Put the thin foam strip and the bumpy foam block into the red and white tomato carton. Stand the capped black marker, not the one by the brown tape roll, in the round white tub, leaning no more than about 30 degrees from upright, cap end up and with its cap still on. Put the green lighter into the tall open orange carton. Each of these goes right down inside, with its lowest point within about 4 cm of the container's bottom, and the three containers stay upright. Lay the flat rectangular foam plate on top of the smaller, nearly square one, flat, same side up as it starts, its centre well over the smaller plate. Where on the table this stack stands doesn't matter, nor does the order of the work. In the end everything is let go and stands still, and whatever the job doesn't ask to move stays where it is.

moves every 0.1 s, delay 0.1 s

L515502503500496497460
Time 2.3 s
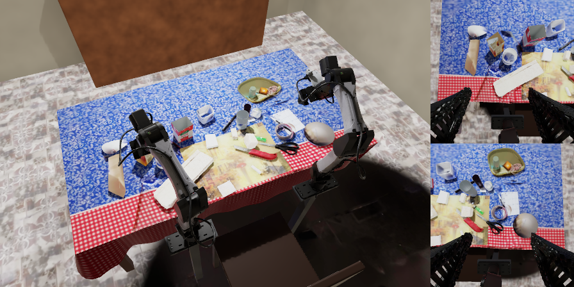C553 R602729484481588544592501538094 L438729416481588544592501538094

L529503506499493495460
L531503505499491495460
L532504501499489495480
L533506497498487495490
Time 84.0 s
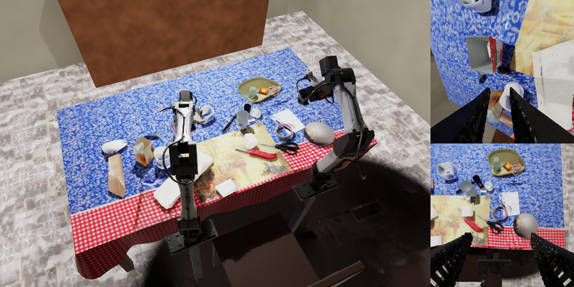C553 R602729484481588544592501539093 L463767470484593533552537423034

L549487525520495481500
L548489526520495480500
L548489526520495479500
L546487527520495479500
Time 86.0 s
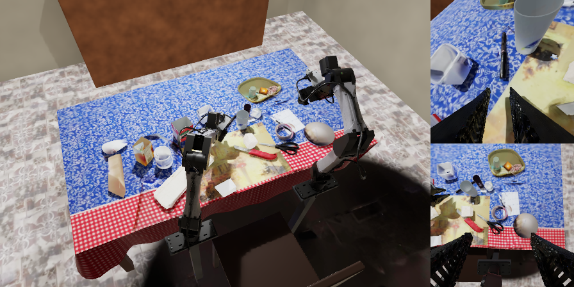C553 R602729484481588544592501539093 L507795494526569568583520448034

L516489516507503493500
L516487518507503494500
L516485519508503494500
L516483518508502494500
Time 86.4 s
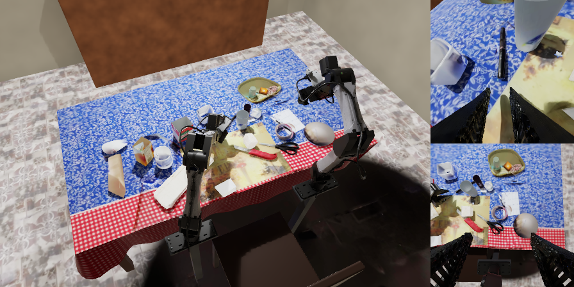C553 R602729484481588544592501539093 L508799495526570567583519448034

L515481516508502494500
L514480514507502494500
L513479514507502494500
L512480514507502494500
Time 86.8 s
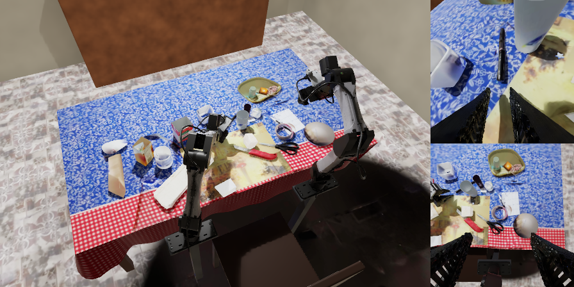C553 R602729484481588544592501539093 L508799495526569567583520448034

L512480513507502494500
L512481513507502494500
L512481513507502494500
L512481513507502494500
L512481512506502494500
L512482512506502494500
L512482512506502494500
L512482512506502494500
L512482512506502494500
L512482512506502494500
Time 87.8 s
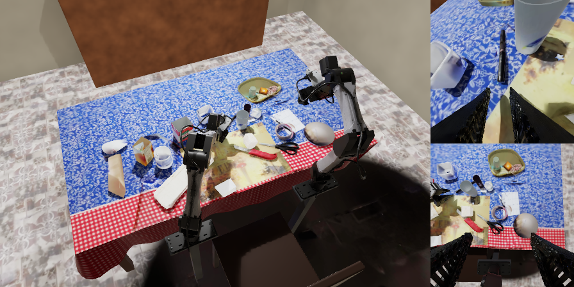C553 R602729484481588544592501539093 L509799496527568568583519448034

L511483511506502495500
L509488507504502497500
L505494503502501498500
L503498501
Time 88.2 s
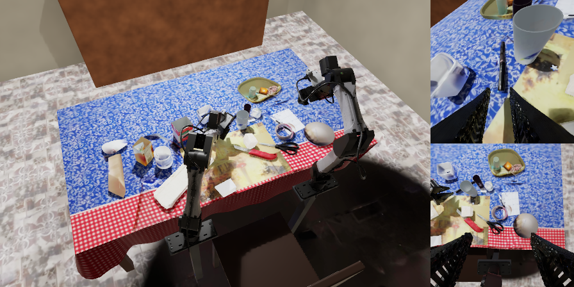C553 R602729484481588544592501539093 L511795499530564570583519448034

L502498501
L501499501
L501499501
L502499501
L501498501
L501498501
L501499501
L504507508501502500500
L507516515502504500500
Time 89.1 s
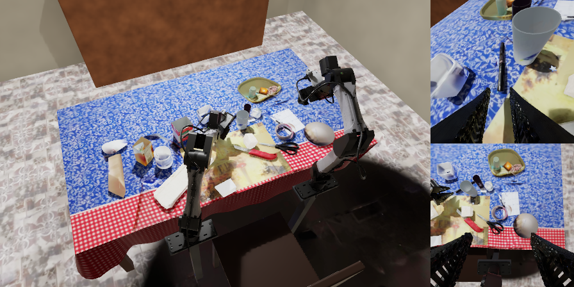C553 R602729484481588544592501539093 L511795499531564570583518448034

L508522518502504500500
L508523515502503500500
L506517511502503501500
L506510510503502501500
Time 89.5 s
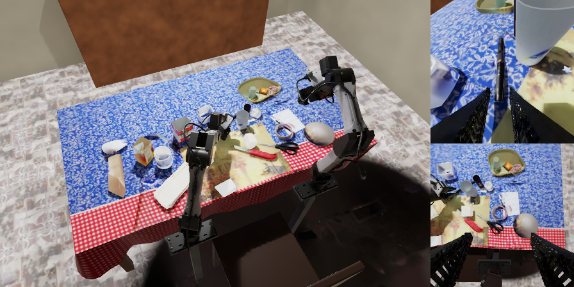C553 R602729484481588544592501539093 L513804503532564569583517446034

L506507509503502501500
L505511506502502501500
L503511503
L501511499
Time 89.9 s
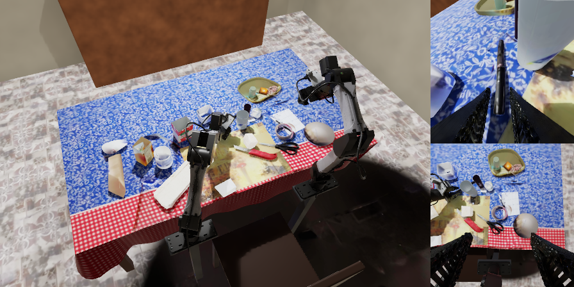C553 R602729484481588544592501539093 L515805506533561572582518446034

L500511497499501502495
L500511496498501502495
L500511496498501503492
L499511495498501503492
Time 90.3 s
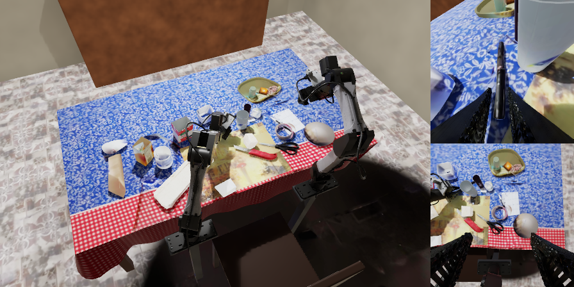C553 R602729484481588544592501539093 L515805507534560572582518446028

L499511495498501503492
L498510496498501503492
L498510496498501503492
L498510496498501503492
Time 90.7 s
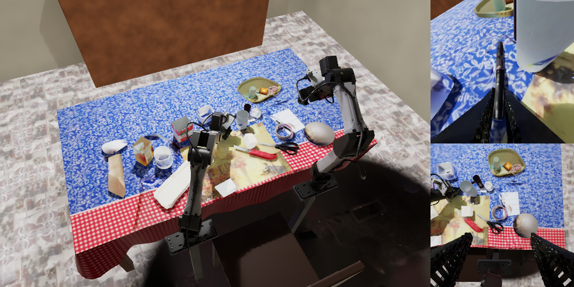C553 R602729484481588544592501539093 L515805507534560572582518446018

L498510496498501503495
L498510496498501502495
L497500494498501502506
L496489492498500502500
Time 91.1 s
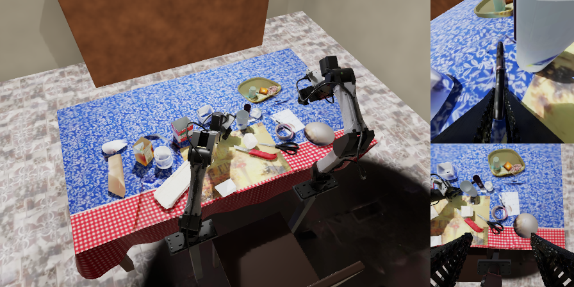C553 R602729484481588544592501539093 L515805507534560572582518446017

L493476486497500503500
L490464480497500504500
L481452467494500511500
L474442461494500518500
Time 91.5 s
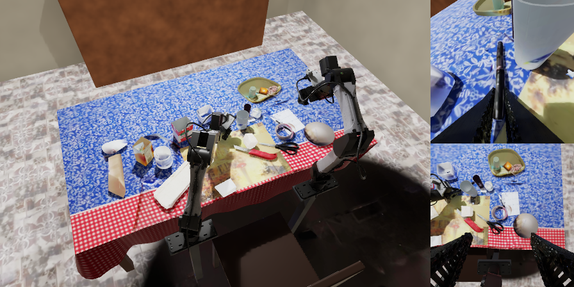C553 R602729484481588544592501539093 L515803504534563570581518445017

L465438455493499523500
L458443449491498526500
L452453443488498527500
L449461439485498528500
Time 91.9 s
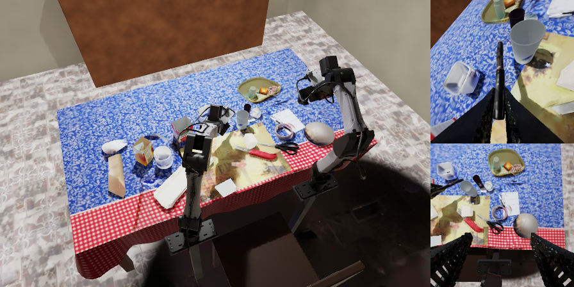C553 R602729484481588544592501539093 L508783495524569568577529443017

L447464436484498528500
L444463436484498527500
L455470452488498520500
L453464454489497519500
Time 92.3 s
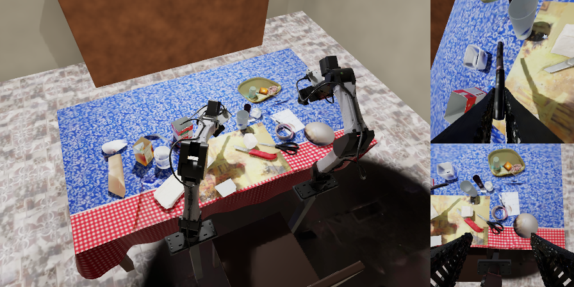C553 R602729484481588544592501539093 L498773480508581559569538439017

L451459452489497520500
L444453445488497522500
L454458455492497517500
L452458452491497517500
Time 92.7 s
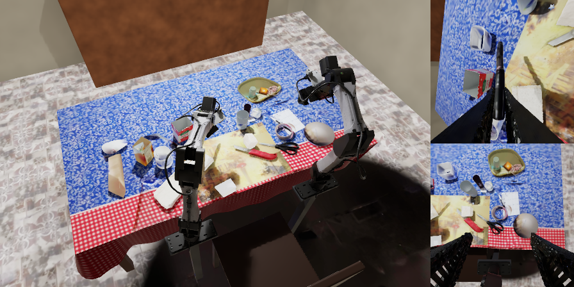C553 R602729484481588544592501539093 L487764471494586551564542436017

L455465452489497517500
L453466451488497517500
L453464450489497517500
L463470458491498513500
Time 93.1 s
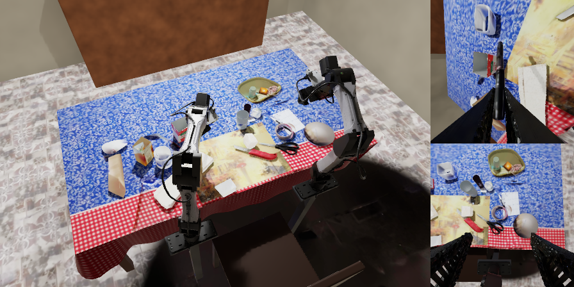C553 R602729484481588544592501539093 L476756463483588544560545433017

L462471457491497513500
L460472457490497514500
L455470453488496515500
L463472459491497513500
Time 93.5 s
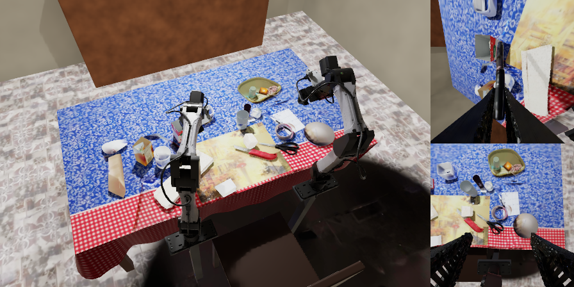C553 R602729484481588544592501539093 L468751457475589537557545431017

L461473458490496513500
L459476455488496514500
L452475453486495515500
L461479459488496513500
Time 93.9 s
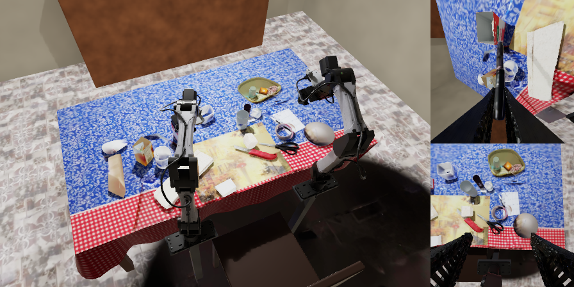C553 R602729484481588544592501539093 L458746451466589530555545430017

L460487461486497513500
L459494463483497513500
L456496464482496513500
L466496469485497511500
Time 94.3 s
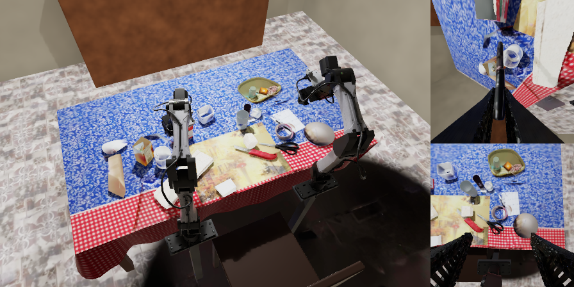C553 R602729484481588544592501539093 L447744446458588522554544429017

L474503476485498509500
L480507480486499507500
L480510481486499507500
L482508481487499506500
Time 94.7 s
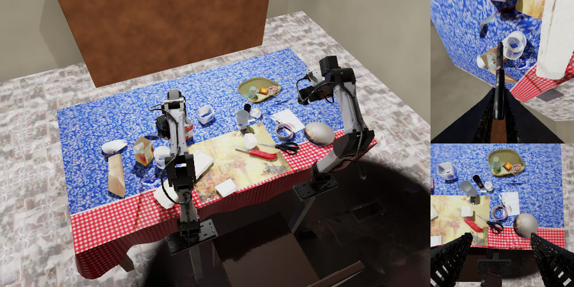C553 R602729484481588544592501539093 L441746444453587514553541426017

L486507482488499505500
L489507483489499504500
L490508484489499503500
L490507483490499503500
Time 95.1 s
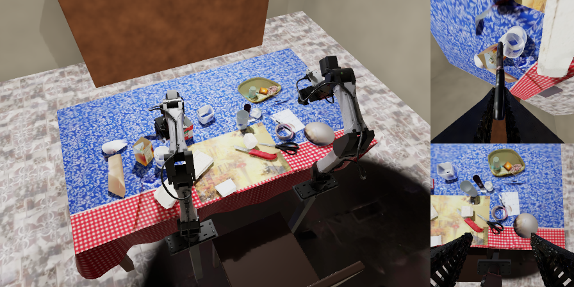C553 R602729484481588544592501539093 L439749444452587510553538424017

L490507483490499503500
L491507484490499503500
L492506484491500503500
L492504483491500503500
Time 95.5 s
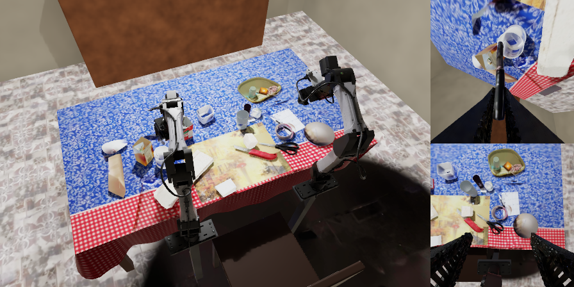C553 R602729484481588544592501539093 L438752445453588507553535423017

L493501482492499503500
L493500482492499503500
L493500482493499503500
L493500482493499503500
L493499482493499503500
L493499482493499503500
L493499482493499503500
L493499482493499503500
L493499482493499503500
L494499483493499503500
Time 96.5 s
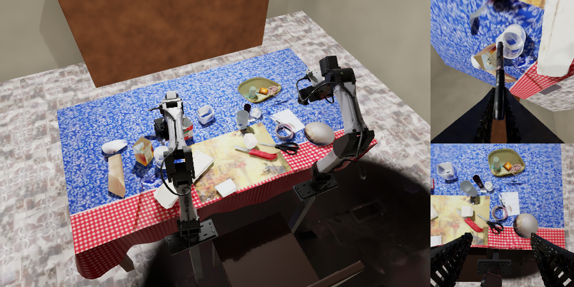C553 R602729484481588544592501539093 L437753445452588506553534422017

L496499485494500502500
L498498489496500502500
L499498491497500501500
L499497491
